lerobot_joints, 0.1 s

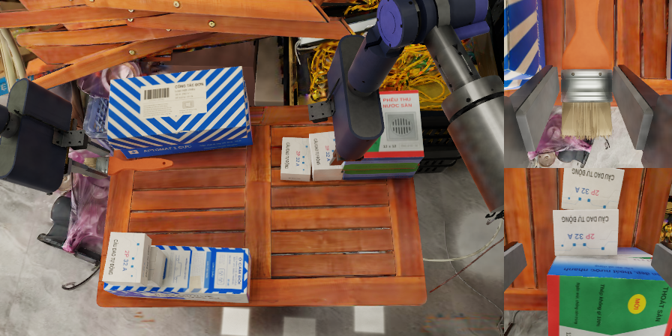R joints 152 -82 -115 -34 34 88 -75, 633 -153 142, 3 14 -99, 99 13 5, 90. L joints 54 79 -72 -68 -44 84 56, 564 248 132, 4 -46 -89, -100 -10 0, 36. Camera 270 -94 884, 37 9 -93, 8 -99 -7
{"right_j1.pos": 152.5, "right_j2.pos": -81.9, "right_j3.pos": -115.0, "right_j4.pos": -34.3, "right_j5.pos": 34.1, "right_j6.pos": 88.0, "right_j7.pos": -74.7, "right_grip.pos": 100, "left_j1.pos": 53.8, "left_j2.pos": 79.3, "left_j3.pos": -72.4, "left_j4.pos": -67.6, "left_j5.pos": -43.6, "left_j6.pos": 84.0, "left_j7.pos": 56.2, "left_grip.pos": 40}

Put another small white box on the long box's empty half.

{"right_j1.pos": 152.8, "right_j2.pos": -83.5, "right_j3.pos": -115.5, "right_j4.pos": -28.1, "right_j5.pos": 34.0, "right_j6.pos": 83.0, "right_j7.pos": -76.8, "right_grip.pos": 100, "left_j1.pos": 53.8, "left_j2.pos": 79.3, "left_j3.pos": -72.4, "left_j4.pos": -67.6, "left_j5.pos": -43.6, "left_j6.pos": 84.0, "left_j7.pos": 56.2, "left_grip.pos": 0}
